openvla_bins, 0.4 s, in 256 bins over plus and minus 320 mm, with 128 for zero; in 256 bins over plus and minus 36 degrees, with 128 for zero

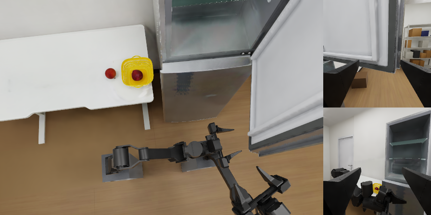R 265 218 631, -55 -83 -1, 82 -55 13, 86. L 305 139 854, 96 -27 -6, 24 93 -29, 86. Camera 1224, 0 -32 -95

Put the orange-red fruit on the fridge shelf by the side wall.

128 128 128 128 128 128 255 88 81 160 117 65 98 255
